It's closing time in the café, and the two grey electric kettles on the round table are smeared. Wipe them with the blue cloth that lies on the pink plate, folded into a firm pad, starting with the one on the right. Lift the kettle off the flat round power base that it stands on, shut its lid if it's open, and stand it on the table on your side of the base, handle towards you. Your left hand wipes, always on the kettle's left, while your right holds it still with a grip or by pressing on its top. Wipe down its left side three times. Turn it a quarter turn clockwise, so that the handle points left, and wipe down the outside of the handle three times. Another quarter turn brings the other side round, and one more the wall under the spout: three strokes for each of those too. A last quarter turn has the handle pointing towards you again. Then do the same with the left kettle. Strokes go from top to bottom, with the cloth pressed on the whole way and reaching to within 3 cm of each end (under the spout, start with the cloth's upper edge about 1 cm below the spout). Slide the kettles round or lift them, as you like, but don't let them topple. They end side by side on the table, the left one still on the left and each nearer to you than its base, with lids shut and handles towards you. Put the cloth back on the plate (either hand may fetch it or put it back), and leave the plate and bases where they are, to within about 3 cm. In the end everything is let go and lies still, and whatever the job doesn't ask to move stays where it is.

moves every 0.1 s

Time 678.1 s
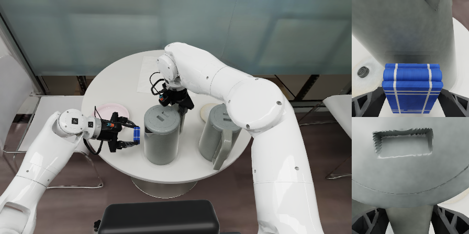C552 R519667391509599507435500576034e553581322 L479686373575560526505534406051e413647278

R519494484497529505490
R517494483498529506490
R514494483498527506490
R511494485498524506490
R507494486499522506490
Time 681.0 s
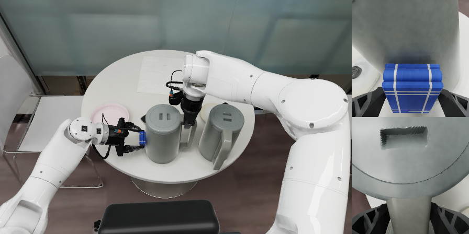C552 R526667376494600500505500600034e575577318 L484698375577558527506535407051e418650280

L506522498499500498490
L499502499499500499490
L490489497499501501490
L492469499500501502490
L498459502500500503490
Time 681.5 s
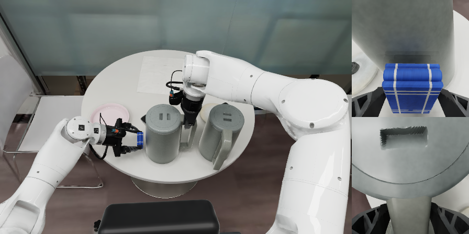C552 R526667376494600500505500600034e575577318 L482694374576559525506533406051e417649280

L508464503
L509476502502500502490e503500502
L507493500e505504500
L508501500
L505516500500500498490
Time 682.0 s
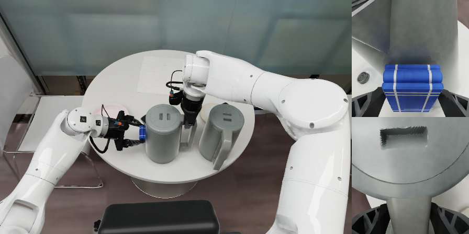C552 R526667376494600500505500600034e575577317 L485686375575560527505535406051e417649280

L504526499
L503534497499501497490
L505534497499501497490
L506528498
L507520498
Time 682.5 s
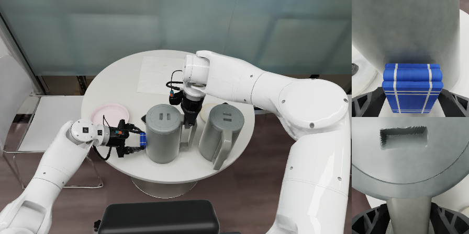C552 R526667376494600500505500600034e575577317 L485700375577558527507535406051e420651280

L501503498
L493489496
L494470498500501501490
L498460501500500503490
L508464502
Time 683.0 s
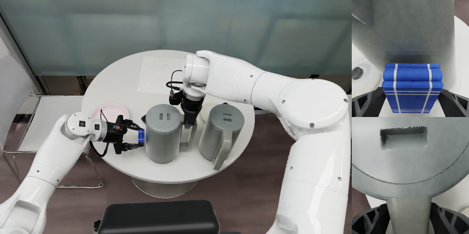C552 R526667376494600500505500600034e575577317 L484689374576560525505533406051e417649280

L510476502502500502490
L508493500
L506501500
L505514500500501498490
L504525499
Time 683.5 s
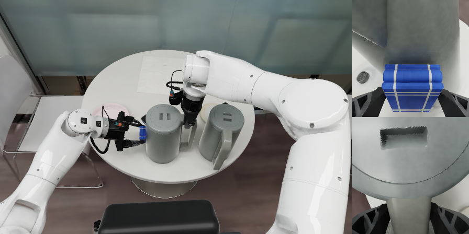C552 R526667376494600500505500600034e575577317 L485689376576560527506535407051e417649280

L504532497499501497490
L504534497
L505528497499500498490
L505521497e511507499
L489496496e498501496
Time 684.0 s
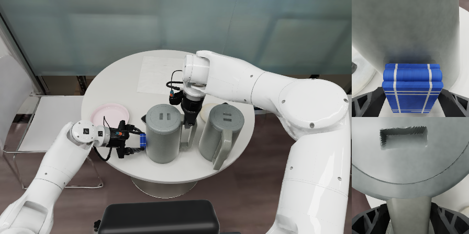C552 R526667376494600500505500600034e575577317 L485700375577558526506534406051e420651280

L475474496499501501490
L477477501
L492491503
L502501499
L503501499
L500500500
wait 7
R500498499500501501490
